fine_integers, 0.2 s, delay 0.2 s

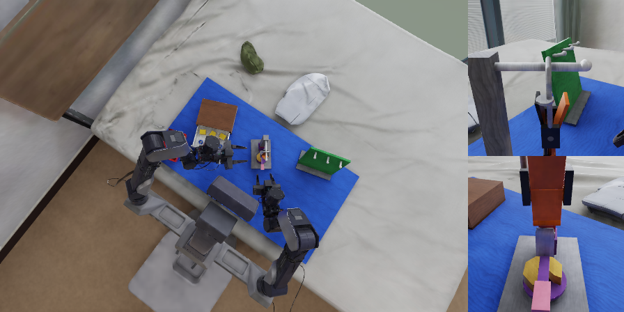R 343 -82 121, 64 47 -61, 60 -80 1, 55. L 362 45 204, 57 -74 -37, -79 -61 0, 50. Camera 208 -14 1204, 13 9 -99, 55 -83 -1
34289,-8165,12066,-24607,-8181,-12219,5490,36236,4452,20442,20244,-9975,13735,5032

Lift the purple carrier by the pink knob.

34765,-7638,11358,-24745,-8024,-12122,3588,36900,3371,20266,20156,-10130,13589,4976
